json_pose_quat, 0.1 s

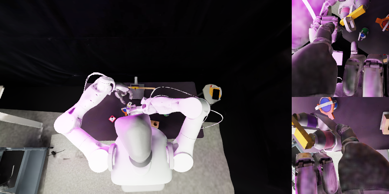R 321 67 227, 43 36 -83, 45 -88 -16, 43, tips -46 -71 196, -42 -129 201, -24 -81 96, -2 -80 90, 17 -88 80. L 385 104 325, -56 -22 -80, 66 -69 -28, 53, tips -48 66 189, -47 135 195, -24 86 93, -4 87 86, 15 92 76. Camera 41 -14 1267, 36 -2 -93, -3 -100 2
{"right": {"position": [0.321, 0.067, 0.227], "rotation": [0.139, -0.934, -0.200, -0.260], "gripper": 0.043, "thumb": [-0.046, -0.071, 0.196], "index": [-0.042, -0.129, 0.201], "middle": [-0.024, -0.081, 0.096], "ring": [-0.002, -0.080, 0.090], "little": [0.017, -0.088, 0.080]}, "left": {"position": [0.385, 0.104, 0.325], "rotation": [0.017, -0.864, -0.391, 0.318], "gripper": 0.053, "thumb": [-0.048, 0.066, 0.189], "index": [-0.047, 0.135, 0.195], "middle": [-0.024, 0.086, 0.093], "ring": [-0.004, 0.087, 0.086], "little": [0.015, 0.092, 0.076]}}

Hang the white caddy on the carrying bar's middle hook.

{"right": {"position": [0.351, 0.063, 0.200], "rotation": [0.087, -0.942, -0.126, -0.297], "gripper": 0.000}, "left": {"position": [0.385, 0.105, 0.325], "gripper": 0.056}}
